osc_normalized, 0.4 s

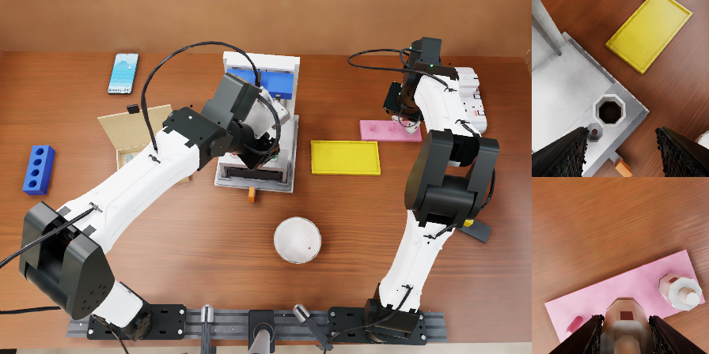R 501 -350 96, 35 -14 -92, -38 -93 0, 25. L 339 -17 208, 36 -48 -80, -78 -63 3, 42. Camera -44 -21 886, 41 1 -91, 1 -100 0

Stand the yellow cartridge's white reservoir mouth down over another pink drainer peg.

[0.000, 0.000, 0.003, 0.000, 0.000, 0.000, 1.00, -0.002, -0.004, -0.003, 0.000, 0.003, 0.000, 0.08]
